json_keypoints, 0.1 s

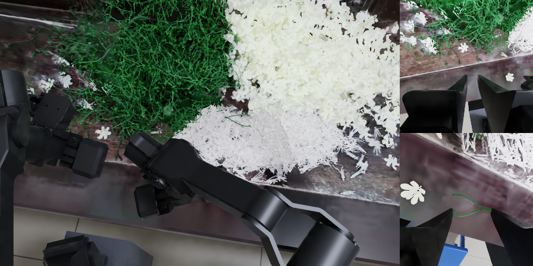R 169 57 23, 0 -5 -100, 39 -92 4, 56. L 208 278 155, 34 -8 -94, -18 -98 2, 16. Camera 2 1 817, 38 6 -92, 15 -99 0
{"right": {"points": [169.1, 62.1, 143.1, 154.4, 91.5, 21.6, 184.3, 21.6, 24.9]}, "left": {"points": [167.4, 287.3, 267.8, 205.2, 260.3, 155.7, 211.6, 295.6, 155.1]}}

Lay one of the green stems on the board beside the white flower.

{"right": {"points": [169.2, 62.2, 138.0, 155.1, 89.2, 16.5, 183.4, 23.7, 19.7]}, "left": {"points": [167.1, 287.4, 267.9, 205.0, 260.7, 155.8, 211.4, 295.7, 155.3]}}
